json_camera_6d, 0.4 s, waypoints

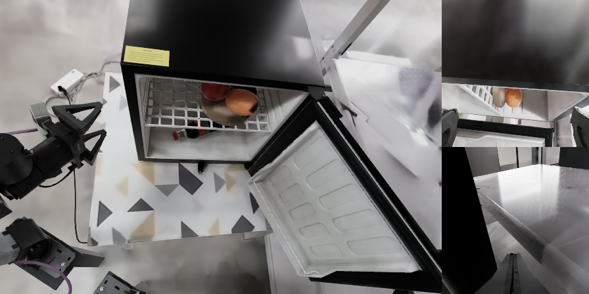R 399 305 542, 44 -69 57, 83 56 4, 0. L -258 -53 525, 51 -63 59, 28 -52 -81, 88. Camera 871, 22 -43 -88
{"right": {"position": [0.399, 0.305, 0.542], "rotation": [0.343, -0.458, -0.820, 0.829, 0.558, 0.035], "gripper": 0.000}, "left": {"position": [-0.258, -0.053, 0.525], "rotation": [-0.813, -0.577, 0.085, 0.284, -0.519, -0.806], "gripper": 0.088}}

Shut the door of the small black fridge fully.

{"right": {"position": [0.381, 0.297, 0.567], "rotation": [0.398, -0.451, -0.799, 0.854, 0.499, 0.144], "gripper": 0.000}, "left": {"position": [-0.258, -0.053, 0.525], "rotation": [-0.813, -0.576, 0.085, 0.284, -0.519, -0.806], "gripper": 0.090}}
